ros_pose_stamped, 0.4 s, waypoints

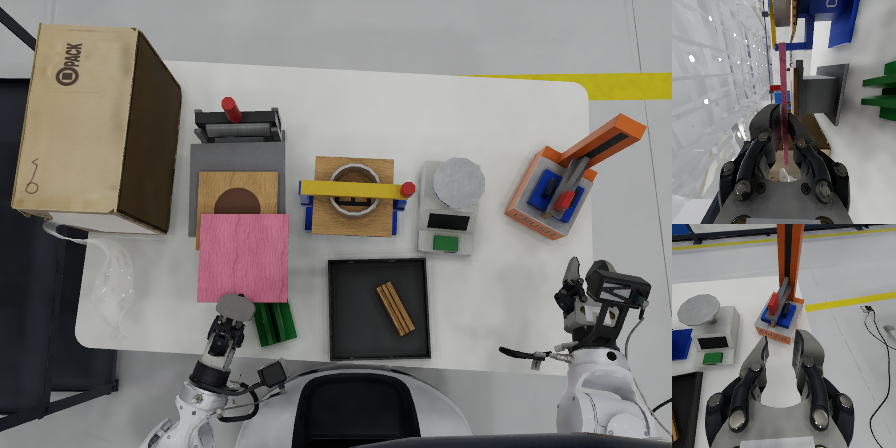R 356 -355 189, 91 -18 -38, -20 -98 -1, 31. L 320 199 135, 93 -36 -1, -1 1 -100, 6. Camera 300 40 983, 17 0 -99, -3 -100 0
right_pose: {position: {x: 0.3563, y: -0.3553, z: 0.1892}, orientation: {x: 0.825, y: -0.086, z: 0.556, w: 0.053}}
right_gripper: {position: 0.0306}
left_pose: {position: {x: 0.3200, y: 0.1991, z: 0.1351}, orientation: {x: -0.400, y: 0.588, z: -0.581, w: 0.397}}
left_gripper: {position: 0.0064}

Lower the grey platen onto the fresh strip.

right_pose: {position: {x: 0.3563, y: -0.3554, z: 0.1892}, orientation: {x: 0.825, y: -0.086, z: 0.556, w: 0.053}}
right_gripper: {position: 0.0317}
left_pose: {position: {x: 0.2731, y: 0.1696, z: 0.1470}, orientation: {x: -0.406, y: 0.597, z: -0.575, w: 0.383}}
left_gripper: {position: 0.0016}
